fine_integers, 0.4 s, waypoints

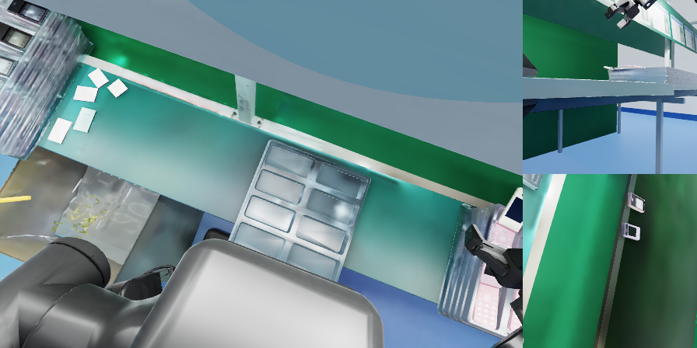R 356 -407 261, 77 21 -60, 26 -96 0, 107. L 45 80 12, 57 -82 -1, -1 0 -100, 18. Camera 162 23 850, 20 8 -98, 36 -93 0
35555,-40669,26127,-26795,-3563,-13455,10660,4459,7958,1192,-5975,18782,-18719,1830

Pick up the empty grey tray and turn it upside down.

35554,-40646,26143,-26808,-3562,-13453,10660,5192,14113,1574,-4399,19922,-19658,0
